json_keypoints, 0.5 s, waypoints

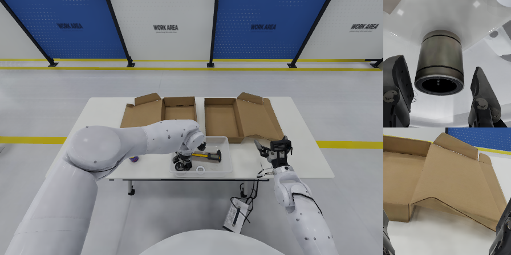R 506 -319 176, 100 7 -1, 7 -99 14, 120. L 416 84 53, -13 15 -98, -78 -63 1, 66. Camera 132 30 772, 59 1 -81, 1 -100 -1
{"right": {"points": [386.6, -327.5, 177.1, 501.3, -250.1, 166.5, 511.2, -388.0, 185.7]}, "left": {"points": [431.7, 66.1, 170.7, 382.5, 57.4, 53.4, 449.3, 111.5, 52.9]}}

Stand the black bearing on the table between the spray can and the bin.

{"left": {"points": [429.9, 69.3, 172.3, 401.2, 77.8, 54.8, 427.6, 99.1, 54.8]}}
